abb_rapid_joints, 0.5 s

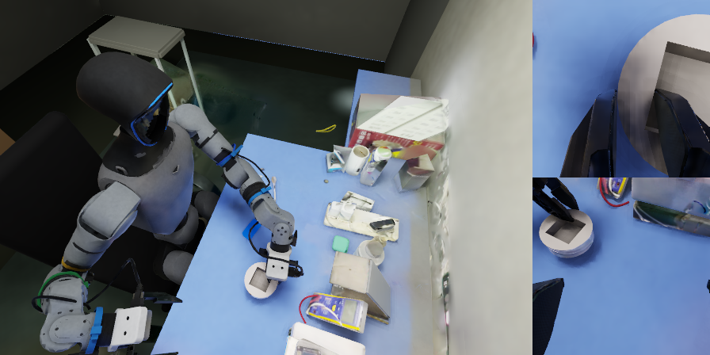R joints 21 -35 -69 -48 23 72 77, 164 -274 211, 77 32 -56, 37 -93 -4, 82. L joints -65 -1 -38 43 10 42 -57, 317 -101 55, 6 -58 -81, -99 -13 2, 21. Camera 341 -273 782, -16 54 -82, 96 29 1
T_ROB_R: MoveAbsJ [21.2,-34.5,-68.6,-47.9,23.0,72.3,77.1], vmax, fine, tool0;
T_ROB_R: g_MoveTo 81.8;
T_ROB_L: MoveAbsJ [-64.7,-0.5,-38.3,43.4,10.3,41.9,-57.0], vmax, fine, tool0;
T_ROB_L: g_MoveTo 20.6;

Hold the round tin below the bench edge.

T_ROB_L: MoveAbsJ [-65.4,-0.5,-38.4,43.4,10.5,41.9,-57.3], vmax, fine, tool0;
T_ROB_L: g_MoveTo 0.0;
